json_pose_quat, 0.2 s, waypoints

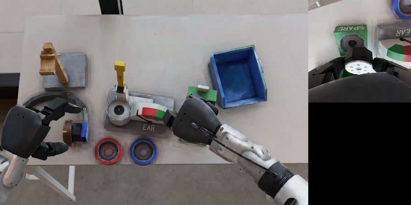R 336 -89 86, 34 -6 -94, 26 96 3, 43, tips -26 60 129, -28 112 127, -56 47 56. L 284 153 212, 20 -69 -69, 72 -38 59, 70, tips 15 37 126, 15 118 132, 44 34 51. Camera 39 1 1029, 34 -1 -94, -3 -100 0
{"right": {"position": [0.336, -0.089, 0.086], "rotation": [0.174, 0.133, 0.976, -0.009], "gripper": 0.043, "thumb": [-0.026, 0.060, 0.129], "index": [-0.028, 0.112, 0.127], "middle": [-0.056, 0.047, 0.056]}, "left": {"position": [0.284, 0.153, 0.212], "rotation": [0.386, 0.827, 0.403, -0.064], "gripper": 0.070, "thumb": [0.015, 0.037, 0.126], "index": [0.015, 0.118, 0.132], "middle": [0.044, 0.034, 0.051]}}

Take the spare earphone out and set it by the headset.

{"right": {"position": [0.335, -0.066, 0.122], "rotation": [0.017, 0.202, 0.978, 0.046], "gripper": 0.024}, "left": {"position": [0.293, 0.108, 0.255], "rotation": [0.502, 0.791, 0.349, 0.030], "gripper": 0.067, "thumb": [0.015, 0.038, 0.126], "index": [0.015, 0.117, 0.132]}}
